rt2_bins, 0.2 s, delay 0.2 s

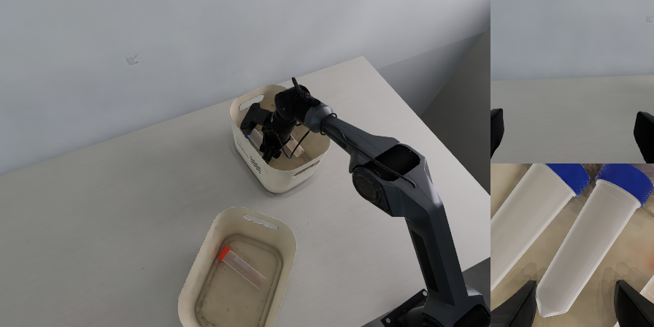R 524 -268 29, 17 4 -98, 59 -81 7, 59. L 182 295 265, 99 -3 -10, -4 -99 -10, 99. Camera 146 29 754, 44 -25 -86, -49 -87 0

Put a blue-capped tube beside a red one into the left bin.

0 132 128 127 127 127 125 139 128 128 128 128 128 128 0
